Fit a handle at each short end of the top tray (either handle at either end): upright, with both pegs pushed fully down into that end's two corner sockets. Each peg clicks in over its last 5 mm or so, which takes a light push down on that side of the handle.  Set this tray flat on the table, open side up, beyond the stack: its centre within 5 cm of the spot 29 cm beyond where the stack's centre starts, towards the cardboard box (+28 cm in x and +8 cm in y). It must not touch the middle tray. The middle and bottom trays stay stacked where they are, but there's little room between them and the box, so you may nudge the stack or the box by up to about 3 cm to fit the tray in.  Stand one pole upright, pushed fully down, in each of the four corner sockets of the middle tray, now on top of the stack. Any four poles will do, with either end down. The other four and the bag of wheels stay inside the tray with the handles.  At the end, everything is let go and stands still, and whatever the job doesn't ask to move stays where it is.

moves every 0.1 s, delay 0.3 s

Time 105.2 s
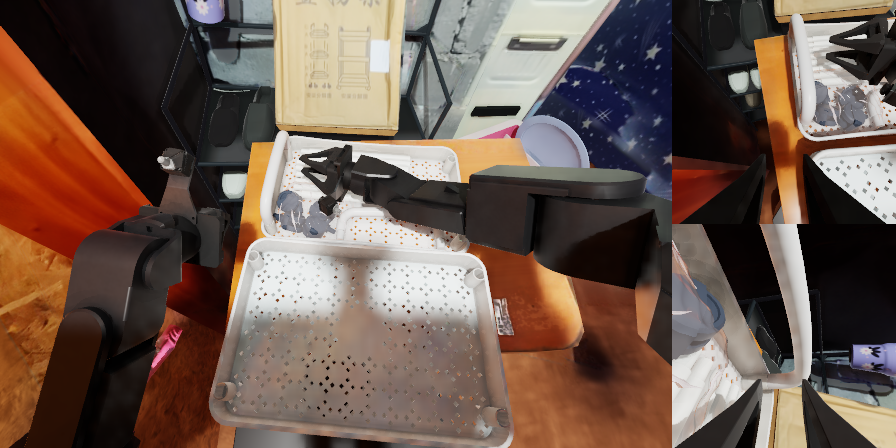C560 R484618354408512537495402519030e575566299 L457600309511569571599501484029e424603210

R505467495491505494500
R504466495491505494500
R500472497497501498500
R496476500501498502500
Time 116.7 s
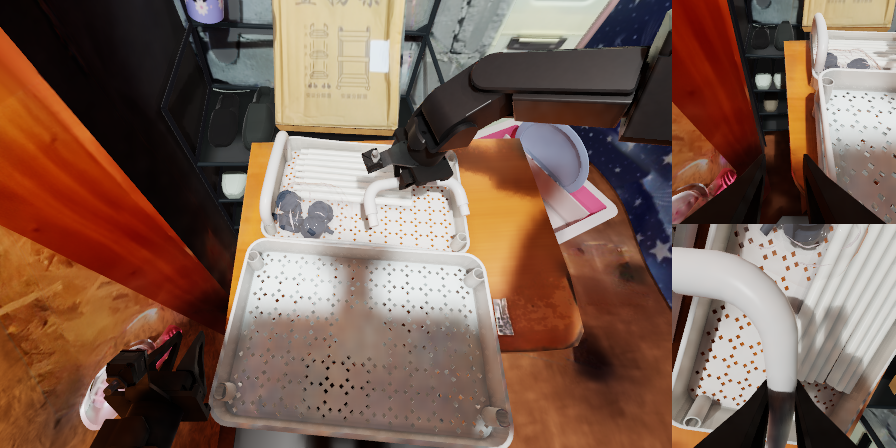C560 R533611336481597514467480592018e602527302 L451614268499541591600501501029e434573152

R520473502513491511490
R520476501513490511490
R521478501512491511490
R521483500512492511490
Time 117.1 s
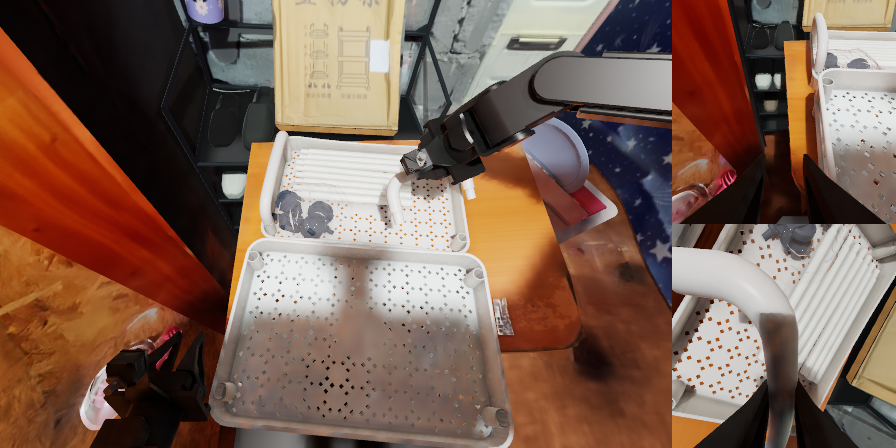C560 R539603336462589525457459580018e616524293 L451614268499541591600501501029e434573152

R521486499512491511490
R522488498511491510490
R523489501511492510490
R524492501512492510490
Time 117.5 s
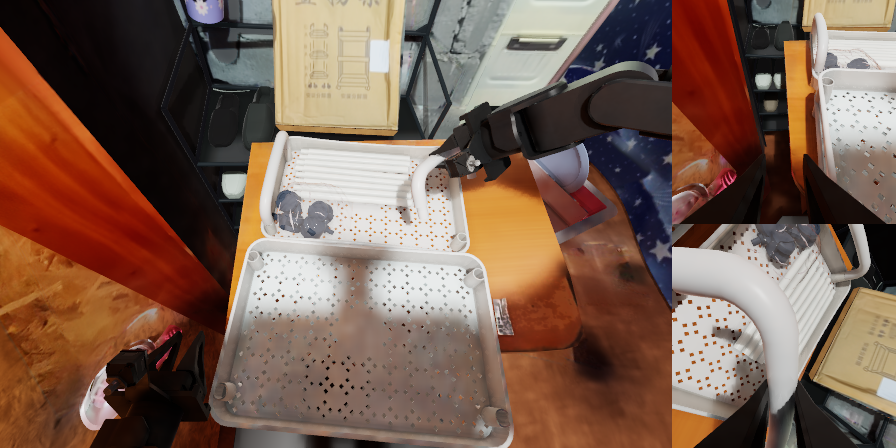C560 R544596336441574533452435560018e627523282 L451614268499541591600501501029e434573152

R526495502512493509490
R529499504511494509490
R529499506511494509490
R530502506511494508490
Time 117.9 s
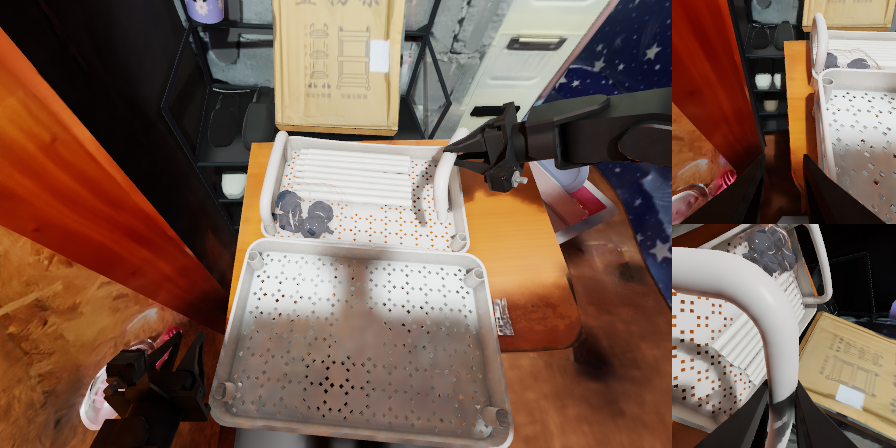C560 R548592335424556532456419538018e633525275 L451614268499541591600501501029e434573152

R530500507512494508490
R531500509512495508490
R531499510512495508490
R529506511511495507490
